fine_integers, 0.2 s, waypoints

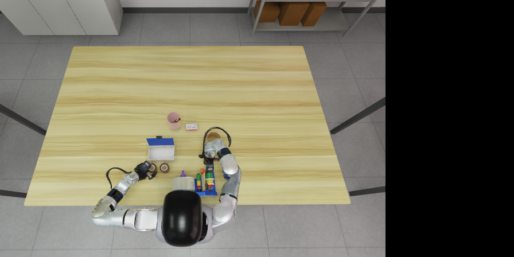R 272 -112 38, -18 0 -98, 6 -100 -1, 20. L 246 195 38, 51 -41 -76, 63 77 0, 69. Camera 14 -26 1101, 40 0 -92, 0 -100 0
27181,-11150,3821,-31255,-989,2890,1973,24601,19460,3826,8263,23094,-3048,6899

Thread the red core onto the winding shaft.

27212,-11238,3297,-31317,-1013,2885,0,24825,19506,2791,8346,23199,-3111,6290
